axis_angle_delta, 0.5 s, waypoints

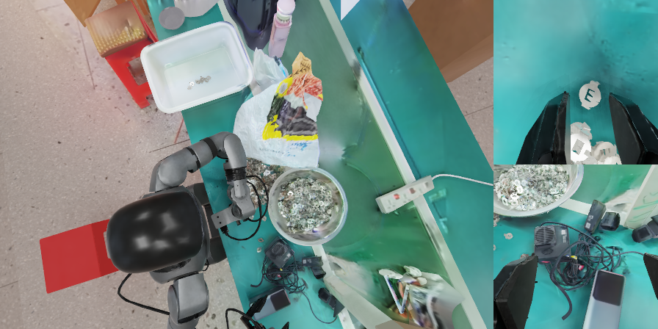R 166 -277 212, 74 32 -59, 40 -92 -1, 80. L 119 -1 19, -26 -3 -96, -14 99 1, 27. Camera 173 9 875, 5 17 -98, 96 -29 0

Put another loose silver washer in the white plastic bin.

right position: 0.0 0.0 0.0; rotation: -0.77 -0.12 0.63 0.1
left position: -0.2 0.4 -1.1; rotation: 1.00 -0.05 -0.02 0.4; gripper: 0.0
